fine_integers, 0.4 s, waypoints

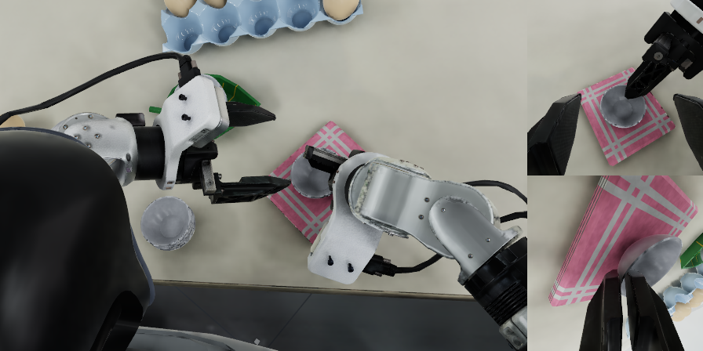R 264 -68 29, 41 43 -81, 15 84 52, 4. L 258 -14 110, 28 -81 -51, -94 -33 0, 67. Camera -17 -195 727, 36 27 -89, 12 -96 -24
26388,-6765,2880,3562,26544,7070,396,25760,-1443,10986,18926,-13448,10736,6742

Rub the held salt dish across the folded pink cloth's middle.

26154,-4720,2588,3545,26638,7004,0,25691,-1449,11024,18912,-13445,10721,6807
